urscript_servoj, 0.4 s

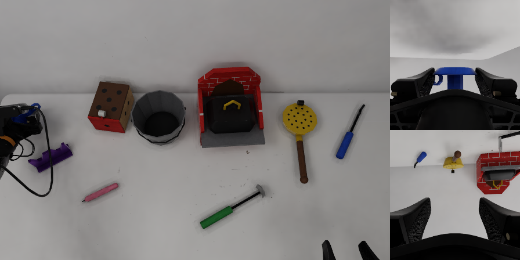R joints -2 2 4 6 17 -4, 181 -296 163, 94 0 -33, 1 100 4, 67. L joints 27 132 -74 38 -26 -28, 538 491 55, 85 13 -51, -15 99 0, 72. Camera 143 -3 776, 44 0 -90, 0 -100 0
servoj([-0.0267, 0.0296, 0.0655, 0.1064, 0.2952, -0.0618]) # right
rq_move(85) # right
servoj([0.4779, 2.3087, -1.2991, 0.6586, -0.4483, -0.4832]) # left
rq_move(72) # left

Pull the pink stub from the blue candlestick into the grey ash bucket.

servoj([0.0890, 0.3601, -0.0750, 0.0613, 0.3120, -0.0595]) # right
rq_move(183) # right
servoj([0.4327, 2.1804, -1.1232, 0.7242, -0.5031, -0.4648]) # left
rq_move(177) # left
